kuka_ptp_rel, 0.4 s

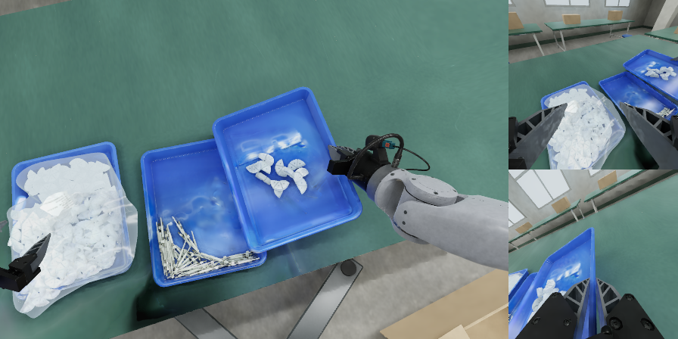R joints -37 -30 -6 -96 103 -12 -14, 506 -175 132, 78 34 -53, 13 -91 -40, 6. L joints 138 -44 -133 -111 -40 27 -38, 353 400 238, 76 -32 -57, -37 -93 2, 83. Camera 152 38 858, 41 -5 -91, -12 -99 0

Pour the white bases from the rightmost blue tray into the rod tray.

R: PTP_REL {A1 0.37, A2 -0.50, A3 -0.05, A4 -0.41, A5 0.00, A6 0.26, A7 -1.58}
R: GRIP(0.0)
